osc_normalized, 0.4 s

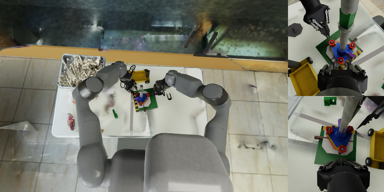R 520 -15 84, -7 35 -93, 92 38 7, 9. L 523 117 113, -18 -38 -91, -90 43 0, 37. Camera 70 47 1388, 32 0 -95, 5 -100 1

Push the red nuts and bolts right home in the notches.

[0.000, 0.000, 0.000, 0.000, 0.000, 0.000, 0.81, -0.017, -0.029, -0.065, 0.000, 0.000, 0.000, 0.16]
